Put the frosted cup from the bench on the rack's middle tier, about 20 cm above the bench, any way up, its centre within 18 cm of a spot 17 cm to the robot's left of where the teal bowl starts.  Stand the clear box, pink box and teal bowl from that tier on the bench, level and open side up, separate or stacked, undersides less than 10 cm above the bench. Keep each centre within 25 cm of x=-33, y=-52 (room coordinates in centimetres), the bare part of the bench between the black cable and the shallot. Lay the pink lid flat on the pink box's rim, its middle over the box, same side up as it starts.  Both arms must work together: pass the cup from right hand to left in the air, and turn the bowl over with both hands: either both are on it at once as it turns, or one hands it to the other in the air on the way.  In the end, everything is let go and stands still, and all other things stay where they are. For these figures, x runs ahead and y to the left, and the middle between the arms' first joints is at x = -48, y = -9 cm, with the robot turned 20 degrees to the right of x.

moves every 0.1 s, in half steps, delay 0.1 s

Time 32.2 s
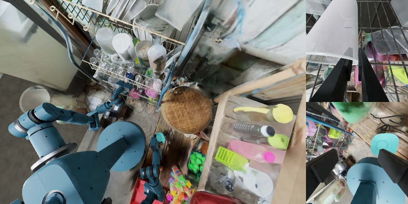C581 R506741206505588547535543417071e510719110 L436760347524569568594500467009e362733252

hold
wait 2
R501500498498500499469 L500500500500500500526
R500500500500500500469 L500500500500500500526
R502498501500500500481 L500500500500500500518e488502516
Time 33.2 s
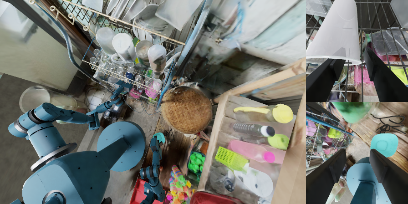C581 R506741206505588547536542417041e511718110 L436759347524569568594500467034e361733254

hold
L496492492499498502500e501500498
L487472475498494506500e517498488
L475452453495488509500e531496479
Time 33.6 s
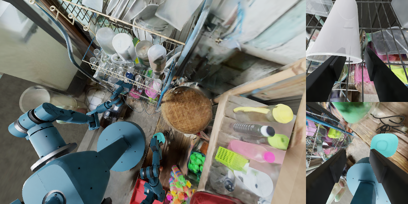C581 R506741206505588547536542417041e511718110 L435758345522570568595501468034e362733253

L468444437491484511500e542494475
L468448437491486508500e541492476
L480466457494490505500e525494484
L493488482e512498494
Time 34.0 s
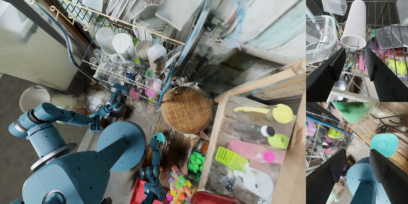C581 R506741206505588547536542417041e511718110 L428748334510575566597507478034e368732249

L500496497
hold
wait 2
L524490501502508497500e501500511
L590464498507526490500e511496541
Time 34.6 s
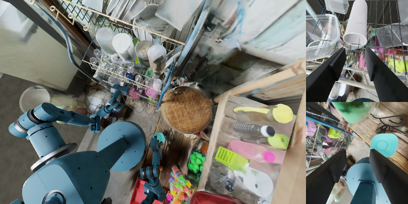C581 R506741206505588547536542417041e511718110 L428747333509575565597507478034e370731250

L665430486512546484500e524490577
L712404461519564482500e535480605
L721396430522576484500e538468621
L698410400523578493500e540456625
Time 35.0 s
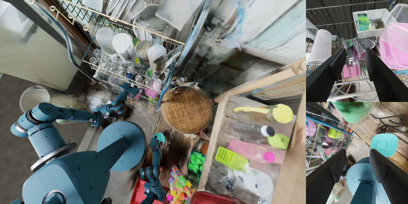C581 R506741206505588547536542417041e511718110 L464731326543566562582500443034e375728265

L658436387523572500500e538448621
L611466392521562506500e531446604
L568488416517546508500e522454580
L532498452511526506500e513470548
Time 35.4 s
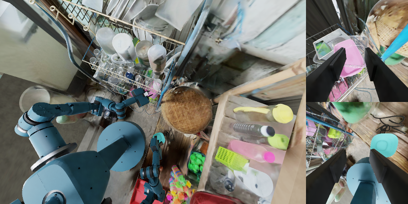C581 R506741206505588547536542417041e511718110 L495720303569558542545511411034e382719287

L509502485505510504500e505488519
hold
hold
hold
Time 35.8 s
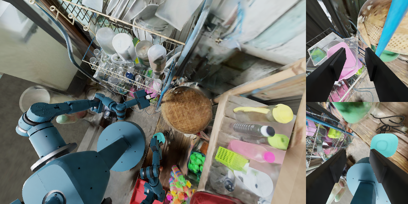C581 R506741206505588547536542417041e511718110 L497720299571558539537515408034e384716292

hold
L511516506500500503500e504496501
L529556518497498510500e514490505
L541584529493498515500e521484509
L531566529494498511500e517486508
L511528516496498505500e508494503
